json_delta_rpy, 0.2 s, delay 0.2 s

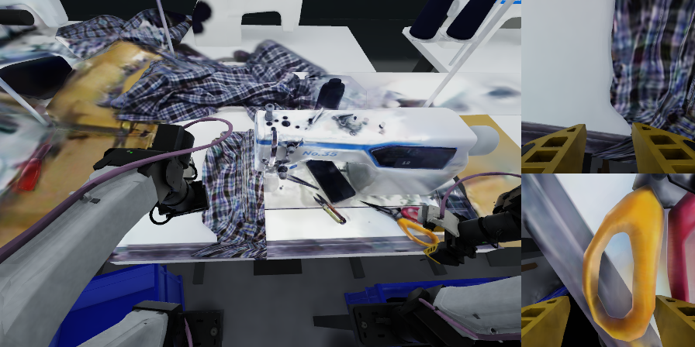R 179 -403 14, 13 27 -95, 86 -51 -3, 67. L 254 225 104, 26 1 -97, 20 -98 4, 37. Camera 17 78 577, 57 -4 -82, -4 -100 3

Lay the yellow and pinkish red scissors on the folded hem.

{"right": {"position": {"x": 2.0, "y": 3.5, "z": 0.1}, "grip": 0.72}, "left": {"position": {"x": 0.4, "y": 12.7, "z": 5.8}, "rotation": {"roll": 0.3, "pitch": 0.4, "yaw": 0.8}, "grip": 0.40}}
